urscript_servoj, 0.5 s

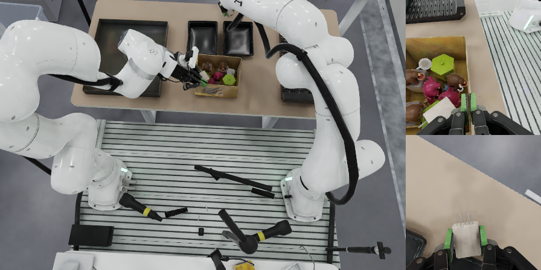R joints 25 48 -2 -63 4 127 -9, 762 -65 56, 23 14 -96, 53 -85 0, 34. L joints -87 -15 48 -149 -71 150 118, 343 30 95, -6 -76 -64, -100 7 0, 3. Camera -203 7 988, 34 1 -94, 5 -100 0
servoj([0.4435, 0.8428, -0.0329, -1.1050, 0.0687, 2.2196, -0.1508]) # right
rq_move(150) # right
servoj([-1.5205, -0.2586, 0.8460, -2.6048, -1.2381, 2.6247, 2.0676]) # left
rq_move(245) # left

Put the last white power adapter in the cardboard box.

servoj([0.4798, 0.3523, 0.0282, -1.7791, 0.0298, 2.4021, -0.3166]) # right
rq_move(207) # right
rq_move(255) # left
